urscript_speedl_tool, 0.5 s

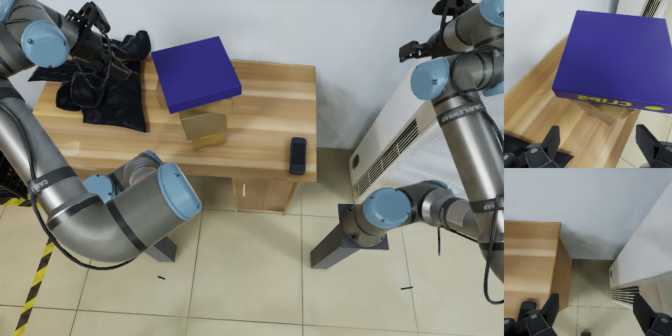R 488 646 666, 0 88 47, 100 1 -4, 88. L -323 656 631, 52 81 27, 50 -3 -87, 88. Camera 1065, 2 90 44, 100 -2 0

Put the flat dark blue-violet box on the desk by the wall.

speedl(in_tool([0.000, 0.000, 0.000, 0.00, 0.00, 0.00]), a=5) # right
rq_move(0) # right
speedl(in_tool([0.023, 0.039, 0.012, -0.11, 0.09, 0.22]), a=5) # left
rq_move(0) # left
